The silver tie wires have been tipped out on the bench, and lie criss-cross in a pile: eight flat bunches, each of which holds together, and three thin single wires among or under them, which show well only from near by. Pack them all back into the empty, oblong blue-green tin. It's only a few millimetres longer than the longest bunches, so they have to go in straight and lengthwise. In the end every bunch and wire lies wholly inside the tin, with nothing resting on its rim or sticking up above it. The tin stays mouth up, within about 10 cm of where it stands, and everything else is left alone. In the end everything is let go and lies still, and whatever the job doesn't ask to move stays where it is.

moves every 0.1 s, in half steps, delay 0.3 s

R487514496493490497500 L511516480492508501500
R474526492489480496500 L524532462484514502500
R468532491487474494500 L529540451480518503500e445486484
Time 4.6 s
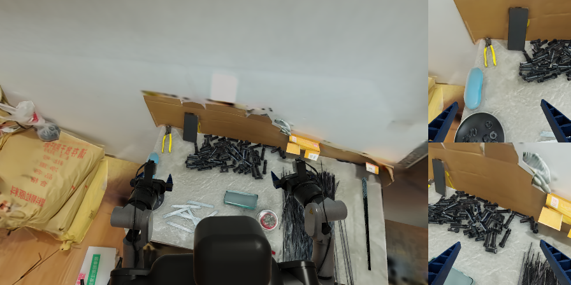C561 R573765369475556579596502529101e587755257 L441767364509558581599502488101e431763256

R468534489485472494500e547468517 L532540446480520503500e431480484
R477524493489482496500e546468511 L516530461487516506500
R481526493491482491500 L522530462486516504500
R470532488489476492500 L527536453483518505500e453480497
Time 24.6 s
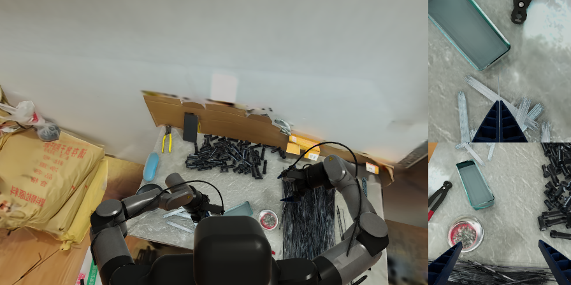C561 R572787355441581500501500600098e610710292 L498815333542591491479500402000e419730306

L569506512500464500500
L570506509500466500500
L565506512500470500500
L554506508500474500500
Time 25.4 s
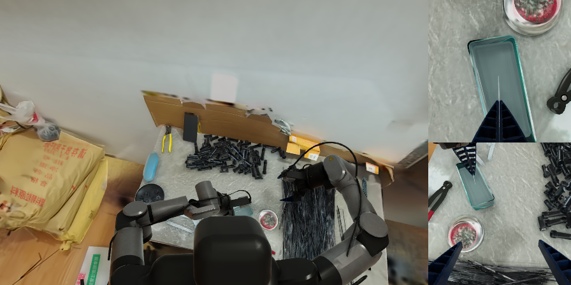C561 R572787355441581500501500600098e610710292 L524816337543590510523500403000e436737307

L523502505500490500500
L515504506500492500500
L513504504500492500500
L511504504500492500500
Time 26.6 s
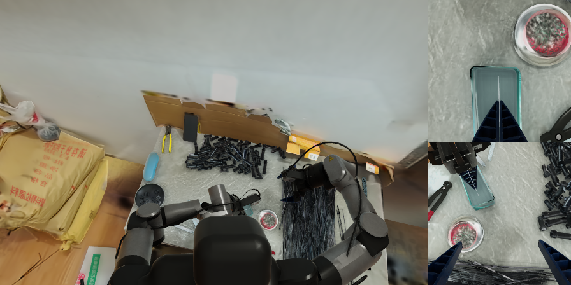C561 R572787355441581500501500600098e610710292 L533816339541590517539499408000e446739306

L498504500
hold
hold
hold
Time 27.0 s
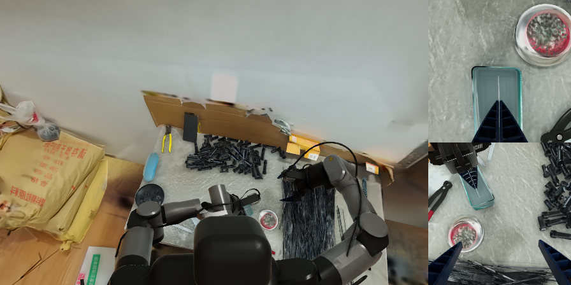C561 R572787355441581500501500600098e610710292 L533817339540590517539500408000e446738307

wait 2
L498514500
L496526501
L491530497
L495518497
L498516498
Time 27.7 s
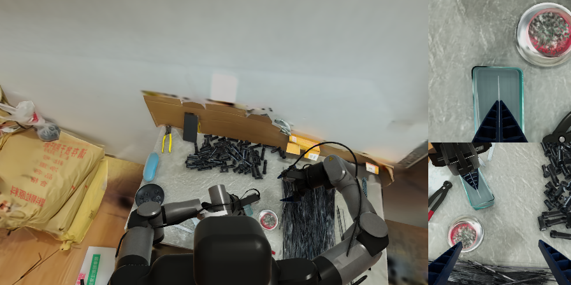C561 R572787355441581500501500600098e610710292 L533819339540590517539500408000e446738307

L500514500
L498516498
L500514500e501494504
L500514498e501492506
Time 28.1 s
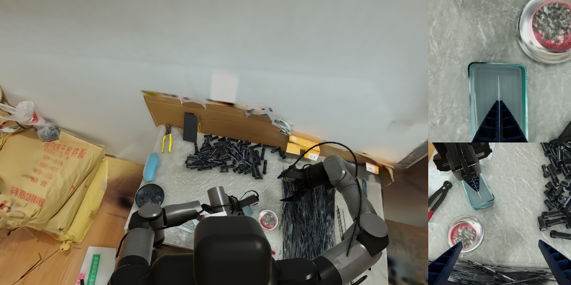C561 R572787355441581500501500600098e610710292 L532822339540590517539500408000e447740306

L498510502
L498510502
L500504500500502500514
L500502498500502500508
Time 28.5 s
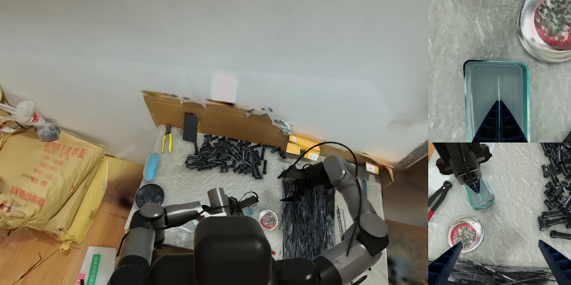C561 R572787355441581500501500600098e610710292 L532825339540590517539500408000e447739306

hold
hold
hold
hold
